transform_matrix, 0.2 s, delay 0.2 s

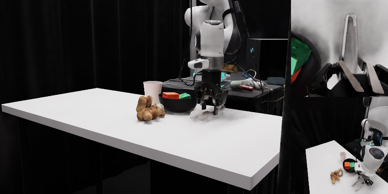R 449 294 24, 0 -1 -100, 0 100 -1, 48. Camera 1541 943 325, -73 -66 -19, -67 74 -1
matrix: -1.000 -0.003 0.001 0.449 -0.003 1.000 -0.007 0.294 -0.001 -0.007 -1.000 0.024; gripper: 0.048

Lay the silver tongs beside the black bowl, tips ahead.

matrix: -1.000 -0.003 -0.006 0.448 -0.003 1.000 -0.003 0.293 0.006 -0.003 -1.000 0.025; gripper: 0.056
